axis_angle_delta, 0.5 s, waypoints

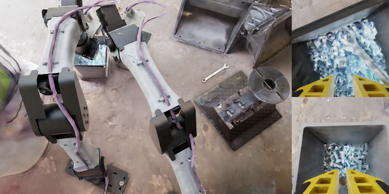R 434 230 144, 61 10 -79, 5 -99 -9, 9. L 347 353 123, 22 9 -97, 5 -100 -8, 21. Camera 17 30 785, 35 11 -93, 37 -93 3

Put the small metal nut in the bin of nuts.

right position: 3.1 1.1 -3.5; rotation: 0.21 -0.96 -0.17 5.7; gripper: 0.0
left position: 0.1 0.1 0.2; rotation: 0.48 -0.88 0.00 0.3; gripper: 2.2
